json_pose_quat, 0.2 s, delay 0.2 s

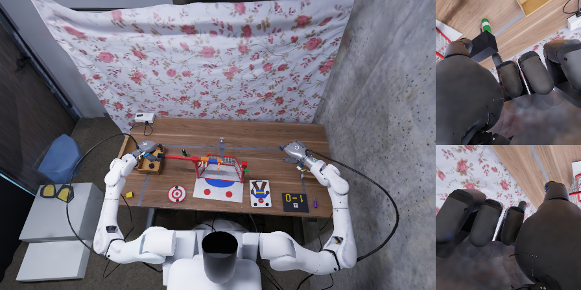R 519 -345 321, 41 13 -90, -86 -28 -43, 40, tips -43 -136 237, -42 -186 237, -13 -139 139, 5 -144 129, 24 -149 124. L 540 353 251, 13 -22 -97, 99 7 11, 38, tips -58 144 226, -57 191 226, -25 148 130, -6 152 122, 13 163 111. Camera -184 -19 1426, 56 3 -82, 3 -100 -1
{"right": {"position": [0.519, -0.345, 0.321], "rotation": [0.177, -0.789, 0.574, -0.128], "gripper": 0.040, "thumb": [-0.043, -0.136, 0.237], "index": [-0.042, -0.186, 0.237], "middle": [-0.013, -0.139, 0.139], "ring": [0.005, -0.144, 0.129], "little": [0.024, -0.149, 0.124]}, "left": {"position": [0.540, 0.353, 0.251], "rotation": [0.123, 0.681, 0.721, -0.037], "gripper": 0.038, "thumb": [-0.058, 0.144, 0.226], "index": [-0.057, 0.191, 0.226], "middle": [-0.025, 0.148, 0.130], "ring": [-0.006, 0.152, 0.122], "little": [0.013, 0.163, 0.111]}}

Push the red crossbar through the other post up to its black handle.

{"right": {"gripper": 0.044}, "left": {"position": [0.540, 0.350, 0.243], "rotation": [0.126, 0.680, 0.721, -0.037], "gripper": 0.000, "thumb": [-0.053, 0.154, 0.222], "index": [-0.053, 0.181, 0.223]}}
